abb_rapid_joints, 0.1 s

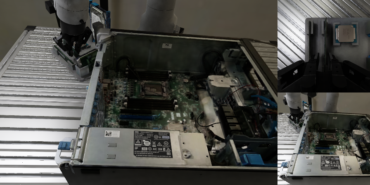R joints -6 8 -27 -160 -54 165 85, 296 -197 47, -10 -26 -96, -94 34 0, 20. Camera 722 256 465, -64 -27 -72, -46 88 8
MoveAbsJ [-6.0,8.4,-27.1,-160.0,-54.1,164.8,84.7], vmax, fine, tool0;
g_MoveTo 20.1;

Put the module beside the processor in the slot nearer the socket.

MoveAbsJ [-5.9,7.7,-27.2,-160.7,-54.5,165.0,85.0], vmax, fine, tool0;
g_MoveTo 20.4;
